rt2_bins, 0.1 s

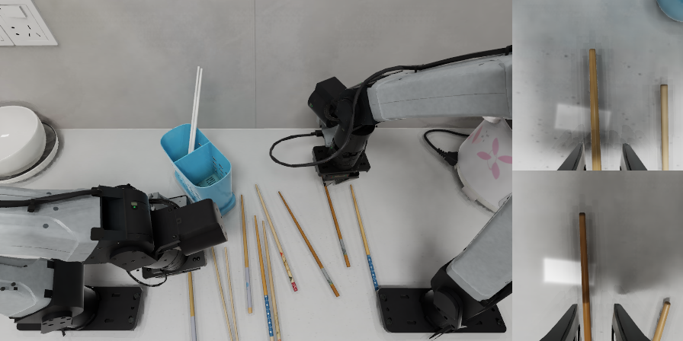R 264 -159 30, 4 2 -100, 12 -99 -2, 23. L 89 137 29, 21 -5 -98, 19 -98 9, 24. Camera -81 1 572, 56 1 -83, 1 -100 -1

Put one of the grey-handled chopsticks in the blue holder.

0 128 128 128 128 128 128 196 128 128 128 128 128 128 195
